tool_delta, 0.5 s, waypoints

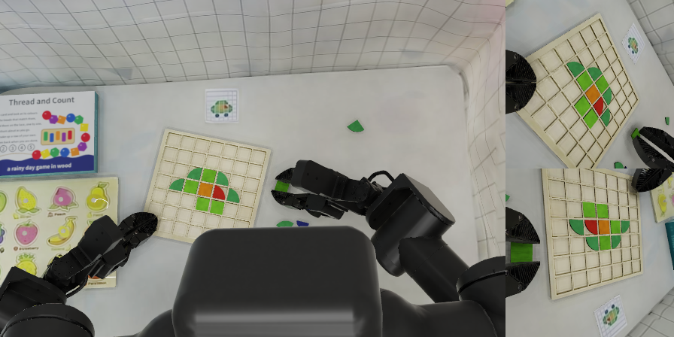R 57 1231 170, -62 76 20, 31 0 95, 21. L -204 1243 102, 54 70 47, 65 0 -76, 0. Camera 1264, 0 99 17, 100 0 0

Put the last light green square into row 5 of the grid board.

R565464540503503497493 L497501500500499500500
